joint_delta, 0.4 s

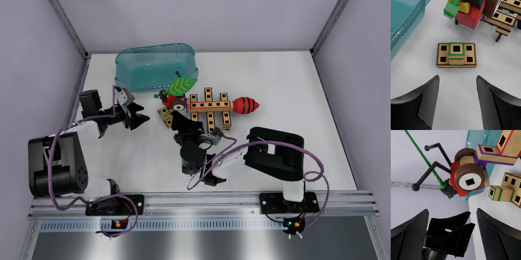R joints 75 112 47 65 74 80, 260 74 172, 100 3 0, 0 -16 -99, 63. L joints 10 82 33 10 64 36, 322 215 114, 49 -83 -28, -86 -51 1, 51. Camera -165 17 872, 48 0 -88, -1 -100 -1

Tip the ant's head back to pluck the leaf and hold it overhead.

R500500500493500500501 L499496505496503503501
